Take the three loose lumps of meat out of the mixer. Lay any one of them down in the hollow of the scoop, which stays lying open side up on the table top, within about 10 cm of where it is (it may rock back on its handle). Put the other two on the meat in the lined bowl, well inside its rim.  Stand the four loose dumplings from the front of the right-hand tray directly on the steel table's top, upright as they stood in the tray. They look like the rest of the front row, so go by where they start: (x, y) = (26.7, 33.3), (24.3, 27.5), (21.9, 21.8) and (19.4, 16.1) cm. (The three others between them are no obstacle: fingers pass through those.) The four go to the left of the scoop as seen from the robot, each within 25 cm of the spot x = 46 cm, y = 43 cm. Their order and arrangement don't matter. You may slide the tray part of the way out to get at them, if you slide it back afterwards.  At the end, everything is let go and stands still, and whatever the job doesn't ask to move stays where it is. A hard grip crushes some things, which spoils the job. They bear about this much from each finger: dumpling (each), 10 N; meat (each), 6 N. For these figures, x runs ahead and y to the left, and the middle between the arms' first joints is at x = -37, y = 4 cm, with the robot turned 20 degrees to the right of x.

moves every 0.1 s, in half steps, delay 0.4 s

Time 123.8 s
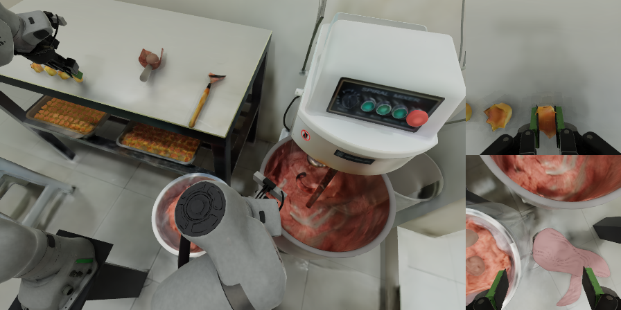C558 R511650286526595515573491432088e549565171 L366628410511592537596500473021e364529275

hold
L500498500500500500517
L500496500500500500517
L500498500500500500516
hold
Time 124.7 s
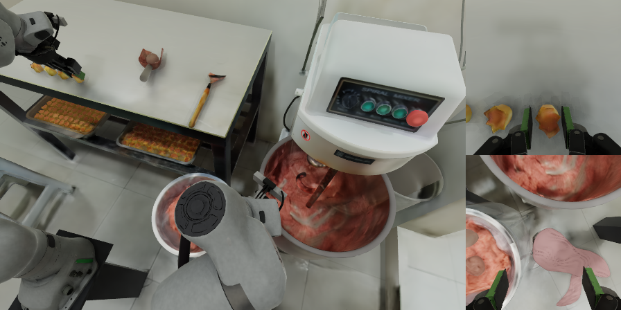C558 R511650286526595515573491432088e549565171 L365629410510592537596500473038e365529275

L467364463497500500540
L445366447498498503536
L431388439496496505524
L427408437498496506511
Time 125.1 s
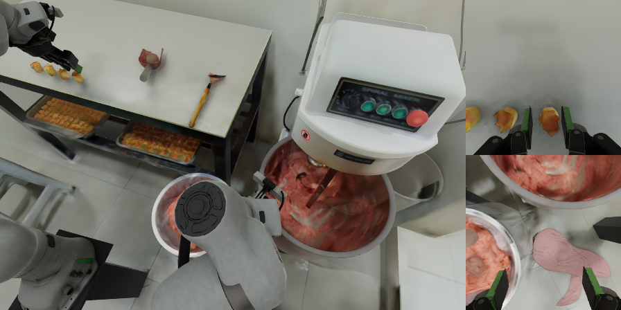C558 R511650286526595515573491432088e549565171 L366621413512592538596499472044e364529274

L448444449497498508500
L466472462497500508500
L480492473494500508500
L484500478494500508500
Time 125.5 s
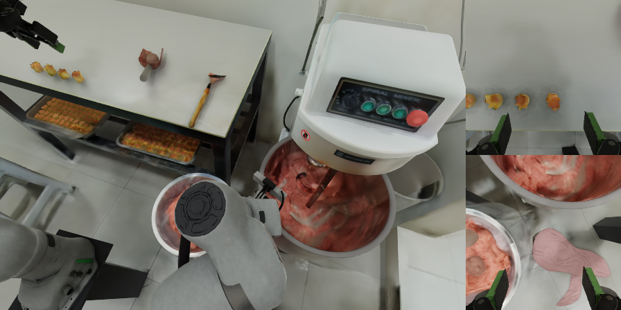C558 R511650286526595515573491432088e549565171 L361602409514591538596497472087e362530266

L483500480496500509500
L483498483496498509500
L485496484497498508500
L491494486
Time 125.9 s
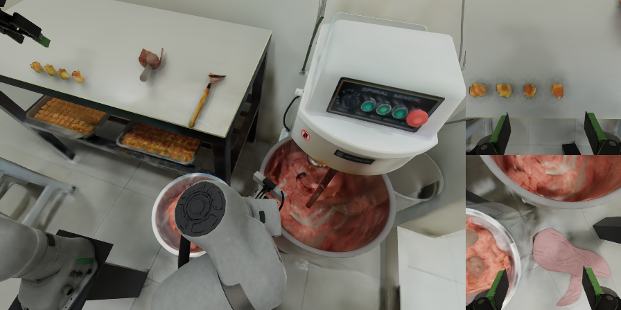C558 R511650286526595515573491432088e549565171 L357597406514591539596497472087e361530261

L497492490
L502494494
L502498497
hold
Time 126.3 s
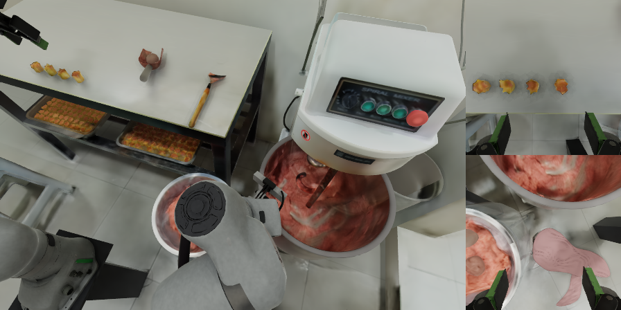C558 R511650286526595515573491432088e549565171 L355598405511592537596500471087e361530261

L501504498
L500504500
L500504500
L500504500
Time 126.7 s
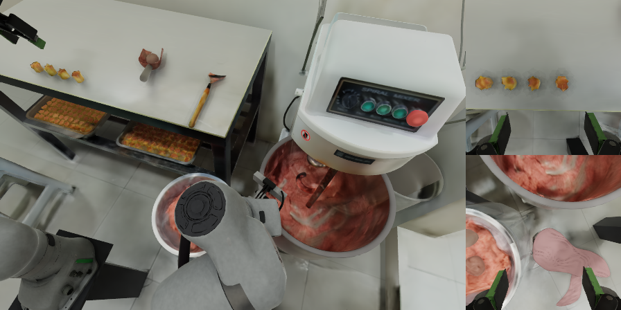C558 R511650286526595515573491432088e549565171 L355596404510592537596500472087e361530260

L500504500
L500504500
L500504500
hold
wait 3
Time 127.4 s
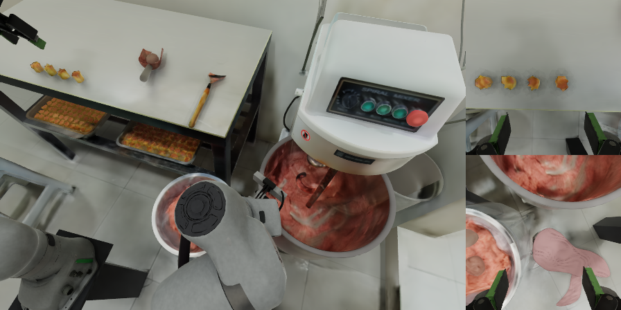C558 R511650286526595515573491432088e549565171 L355597403510592537596500473087e361530260

hold
hold
hold
hold
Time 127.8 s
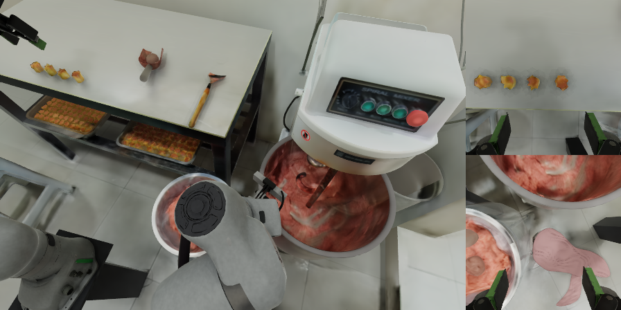C558 R511650286526595515573491432088e549565171 L355597403510593536596500473087e361530260

hold
hold
hold
hold
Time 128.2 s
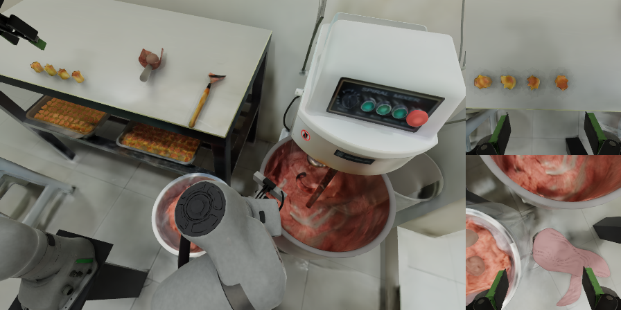C558 R511650286526595515573491432088e549565171 L355597403510593536596500473087e361530260

hold
hold
hold
hold
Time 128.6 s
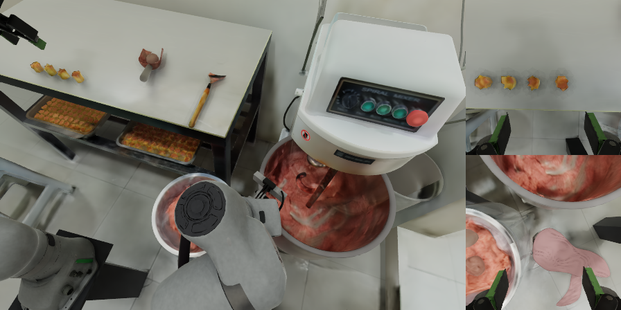C558 R511650286526595515573491432088e549565171 L355597403510592537596500473087e361530260

done
